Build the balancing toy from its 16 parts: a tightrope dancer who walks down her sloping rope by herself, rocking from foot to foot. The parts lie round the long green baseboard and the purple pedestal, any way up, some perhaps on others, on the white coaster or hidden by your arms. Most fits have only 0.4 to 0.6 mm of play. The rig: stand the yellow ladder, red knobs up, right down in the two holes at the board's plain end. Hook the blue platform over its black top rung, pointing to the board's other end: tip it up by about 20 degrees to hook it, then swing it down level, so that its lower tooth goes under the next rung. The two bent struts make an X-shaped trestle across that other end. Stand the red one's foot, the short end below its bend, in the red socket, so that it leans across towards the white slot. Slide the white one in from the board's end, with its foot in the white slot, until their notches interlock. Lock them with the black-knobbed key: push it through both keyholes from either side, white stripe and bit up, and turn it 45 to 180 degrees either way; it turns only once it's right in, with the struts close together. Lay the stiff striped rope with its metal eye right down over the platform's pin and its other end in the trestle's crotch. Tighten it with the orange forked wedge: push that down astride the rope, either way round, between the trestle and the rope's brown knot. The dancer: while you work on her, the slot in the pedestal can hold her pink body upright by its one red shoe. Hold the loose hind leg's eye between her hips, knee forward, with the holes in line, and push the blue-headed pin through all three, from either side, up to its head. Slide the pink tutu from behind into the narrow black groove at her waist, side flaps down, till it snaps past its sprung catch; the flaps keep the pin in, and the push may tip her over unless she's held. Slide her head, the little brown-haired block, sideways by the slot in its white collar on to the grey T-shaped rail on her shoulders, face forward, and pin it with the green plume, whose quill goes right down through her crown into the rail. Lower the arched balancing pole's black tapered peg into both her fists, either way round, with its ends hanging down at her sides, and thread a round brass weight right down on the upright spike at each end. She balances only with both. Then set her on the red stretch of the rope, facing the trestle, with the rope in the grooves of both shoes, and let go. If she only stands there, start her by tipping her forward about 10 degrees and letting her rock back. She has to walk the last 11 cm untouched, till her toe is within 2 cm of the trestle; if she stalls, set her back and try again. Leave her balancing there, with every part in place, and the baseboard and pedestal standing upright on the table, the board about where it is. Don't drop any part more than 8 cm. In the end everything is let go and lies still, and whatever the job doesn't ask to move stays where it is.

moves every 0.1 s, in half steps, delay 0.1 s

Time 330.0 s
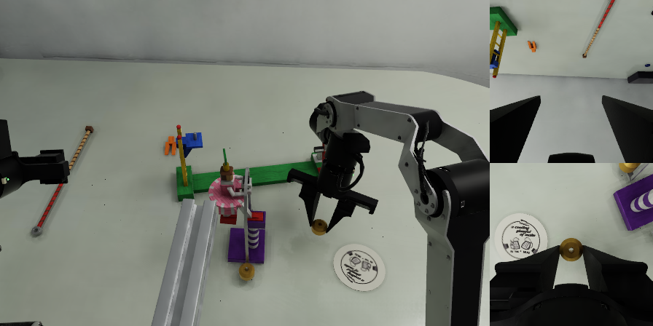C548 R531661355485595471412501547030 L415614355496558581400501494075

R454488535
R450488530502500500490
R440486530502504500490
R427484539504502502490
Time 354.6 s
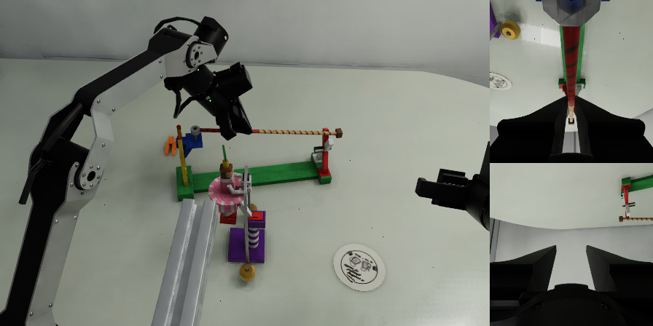C548 R578611342518558579402500522040 L499638396556582508485501599008

L494504504
L494506504
L496506504
L498506504
L500506502
L500506500
L498506498
L496506500
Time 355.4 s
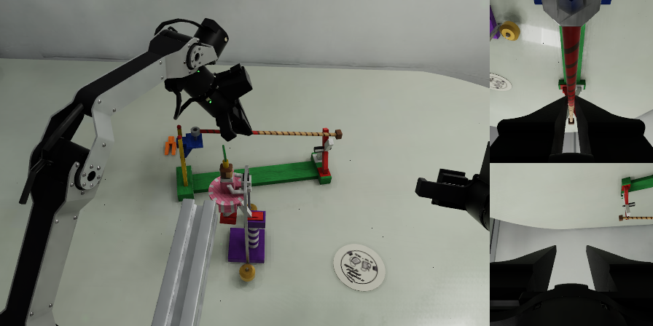C548 R578611342518558579402500522040 L499639396556582509485500599008

L494508502
L496506502
L496504500
L496504500
L496504502
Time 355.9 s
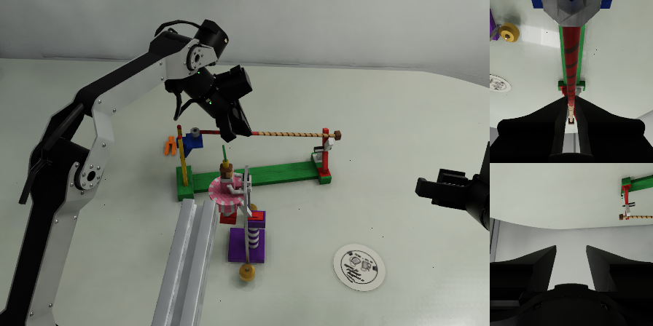C548 R578611342518558579402500522040 L499640396556582509485500599008

L496502502
hold
L500504500
L502508498
L500510498
L500510498
